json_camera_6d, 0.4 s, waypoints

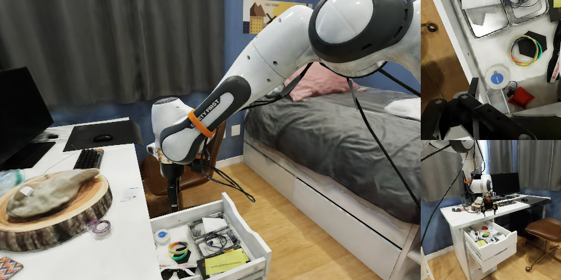R -114 205 763, 2 91 42, 7 42 -90, 88. Camera 531, -2 -92 -40
{"arm": {"position": [-0.114, 0.205, 0.763], "rotation": [0.998, -0.049, 0.051, 0.067, 0.420, -0.905], "gripper": 0.088}}

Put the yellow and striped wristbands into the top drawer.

{"arm": {"position": [-0.108, 0.203, 0.753], "rotation": [0.996, -0.057, 0.074, 0.090, 0.391, -0.916], "gripper": 0.088}}
